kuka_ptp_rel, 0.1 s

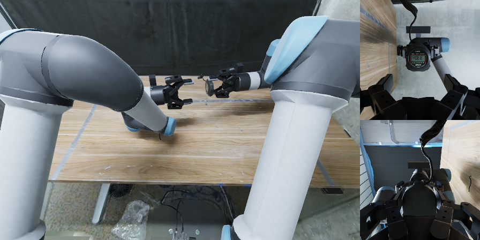R joints -199 -48 72 -25 -29 -90, 608 -97 217, -17 98 0, 0 0 -100, 54. L joints -197 -43 103 -241 -153 -90, 564 -16 219, 17 -99 1, 0 1 100, 85. Camera 29 22 621, 69 1 -72, 1 -100 -1

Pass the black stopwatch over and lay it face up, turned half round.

R: GRIP(14.3)
L: PTP_REL {A1 -1.37, A2 0.48, A3 -0.88, A4 0.14, A5 1.39, A6 -0.25}
L: GRIP(85.0)
